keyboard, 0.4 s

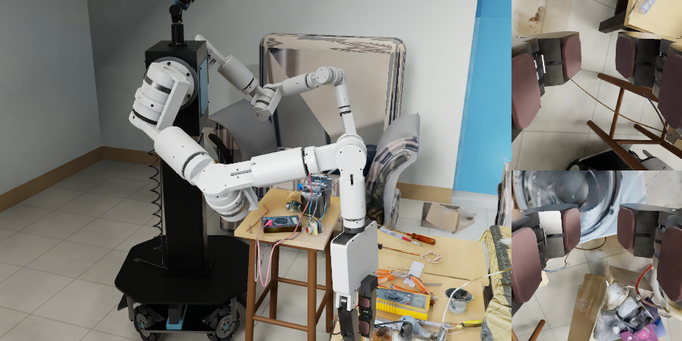R 247 827 1097, 9 99 -7, -62 0 -79, 45. L 422 815 2091, 19 90 -40, -13 -38 -92, 40. Base. Camera 956, 0 34 94, 100 0 0

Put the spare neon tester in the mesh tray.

L> x1 B 0 0 2.2
